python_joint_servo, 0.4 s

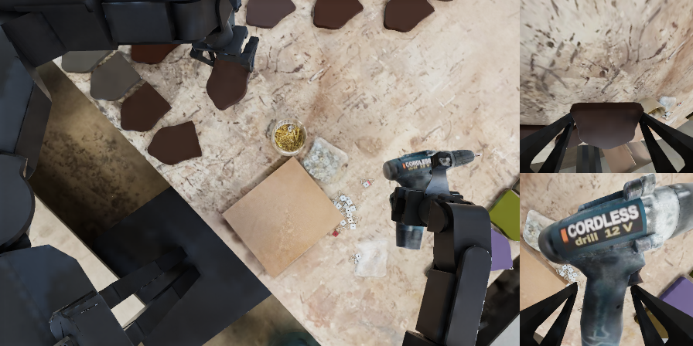R joints -67 31 74 -69 -71 14 74, 553 -154 112, 11 18 -98, 77 -64 -3, 76. L joints 48 -54 -55 96 108 70 -61, 418 315 88, 3 -30 -95, 62 -74 25, 92. Camera 287 20 819, 6 8 -100, 82 -58 0
right.servo_j([-1.169, 0.534, 1.298, -1.202, -1.247, 0.242, 1.290])
right.gripper.move(0.076)
left.servo_j([0.841, -0.936, -0.962, 1.680, 1.879, 1.217, -1.061])
left.gripper.move(0.092)

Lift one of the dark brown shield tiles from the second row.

right.servo_j([-1.246, 0.316, 1.306, -0.790, -1.235, 0.054, 1.217])
right.gripper.move(0.036)
left.servo_j([0.810, -0.773, -0.771, 1.675, 1.953, 1.279, -0.957])
left.gripper.move(0.076)
